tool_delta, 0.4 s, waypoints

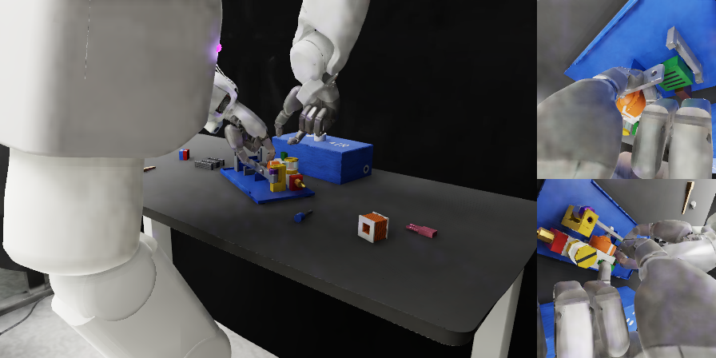R 39 216 1008, -62 78 -2, -69 -57 -45, 27, tips -42 -81 195, -38 -114 195, -19 -80 97, 0 -82 92, 20 -87 81. L -27 304 1073, 7 98 -17, 91 0 42, 4, tips -37 94 189, -36 103 190, -17 78 100, 1 80 93, 21 82 84. Camera 347, 0 30 95, 100 0 0

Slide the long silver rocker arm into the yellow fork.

R500500500500500500502t500499500i500501500m500500500 L500506500500500500496t500500500r500500500
